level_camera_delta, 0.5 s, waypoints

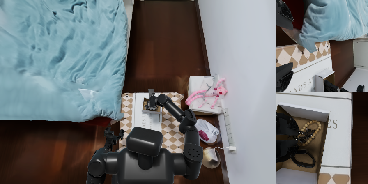R 97 1400 465, -5 99 13, 100 4 5, 11. L -192 1298 265, 14 58 80, 98 0 -17, 82. Camera 1445, -1 91 41, 100 1 0

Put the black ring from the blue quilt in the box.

R500484500500500500512 L550490550490489498443
